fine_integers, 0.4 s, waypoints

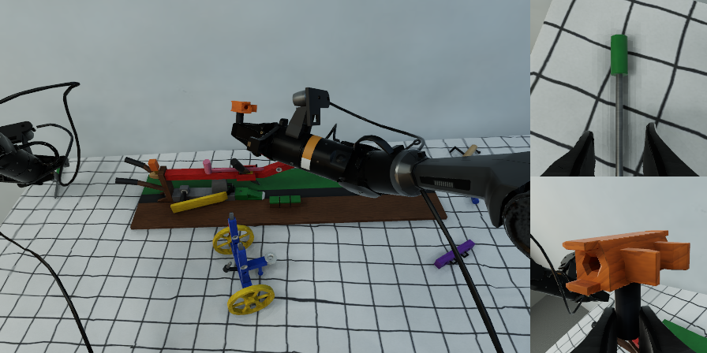R 456 85 211, 52 86 0, 73 -44 -51, 12. L 532 542 46, 52 16 -84, 31 -95 1, 25. Camera -9 26 550, 72 3 -70, 0 -100 -5
45576,8497,21126,-16625,-4131,-12101,1179,53241,54153,4577,-29063,-4611,-8605,2468

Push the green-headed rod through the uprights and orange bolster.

45575,8498,21128,-16640,-4133,-12092,208,54863,54865,1134,-29155,-4682,-8353,2438
